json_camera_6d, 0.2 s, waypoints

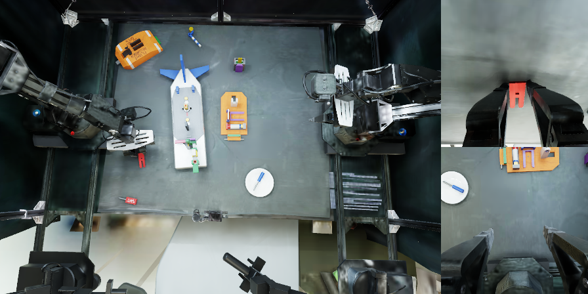R 254 -108 740, -48 16 86, 2 -98 19, 60. L -287 23 961, 4 36 93, 98 -18 3, 20. Camera 963, 0 -18 -98
{"right": {"position": [0.254, -0.108, 0.740], "rotation": [-0.876, -0.111, -0.470, 0.023, -0.982, 0.190], "gripper": 0.060}, "left": {"position": [-0.287, 0.023, 0.961], "rotation": [-0.181, -0.913, 0.366, 0.983, -0.184, 0.029], "gripper": 0.020}}

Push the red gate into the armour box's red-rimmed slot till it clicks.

{"right": {"position": [0.253, -0.110, 0.741], "rotation": [-0.876, -0.142, -0.461, 0.054, -0.979, 0.199], "gripper": 0.060}, "left": {"position": [-0.287, 0.023, 0.958], "rotation": [-0.187, -0.912, 0.364, 0.982, -0.187, 0.035], "gripper": 0.000}}
